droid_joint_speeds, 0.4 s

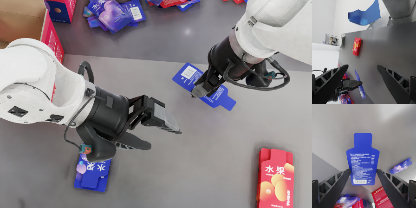R joints 16 -70 -49 -76 -81 -35 -33, 461 -34 74, -7 39 -92, -84 47 26, 64. L joints -18 -28 41 -118 10 -32 -18, 309 41 150, -6 -74 -67, -18 67 -72, 76. Camera 98 28 787, 39 3 -92, 9 -100 0

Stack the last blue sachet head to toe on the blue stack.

[-0.10, 0.76, 0.03, -0.21, 0.82, -0.26, -0.24, 0.27, 0.96, -0.59, -0.34, 0.70, -0.14, -0.37, 1.44, 0.06]
